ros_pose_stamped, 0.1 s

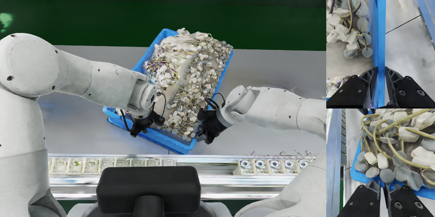R 361 -166 68, -12 53 -84, 92 -27 -30, 0. L 395 32 93, 4 -8 -100, -90 44 -7, 15. Camera -5 -6 850, 55 -3 -84, -1 -100 3
right_pose: {position: {x: 0.3612, y: -0.1655, z: 0.0682}, orientation: {x: -0.789, y: -0.545, z: -0.106, w: 0.262}}
right_gripper: {position: 0.0000}
left_pose: {position: {x: 0.3945, y: 0.0323, z: 0.0934}, orientation: {x: 0.527, y: -0.849, z: 0.042, w: 0.005}}
left_gripper: {position: 0.0151}

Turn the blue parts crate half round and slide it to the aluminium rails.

right_pose: {position: {x: 0.3613, y: -0.1436, z: 0.0755}, orientation: {x: -0.784, y: -0.545, z: -0.119, w: 0.272}}
left_pose: {position: {x: 0.3730, y: 0.0578, z: 0.0848}, orientation: {x: 0.516, y: -0.856, z: 0.015, w: 0.023}}
left_gripper: {position: 0.0134}
